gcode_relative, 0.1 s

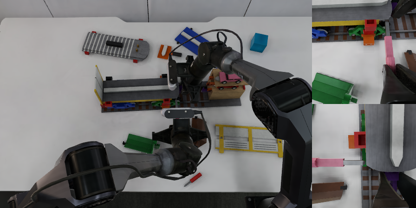R 392 -93 60, -1 25 -97, 100 3 0, 22. L 253 -65 68, 61 0 -79, 2 -100 1, 13. Camera 11 5 845, 38 0 -92, -2 -100 -1

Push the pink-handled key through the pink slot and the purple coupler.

T1 G91 G1 X0.0 Y0.0 Z0.0 A0.0 B0.0 C0.0 S0.0
T2 G91 G1 X1.1 Y-0.2 Z0.5 A0.2 B1.2 C0.4 S0.4
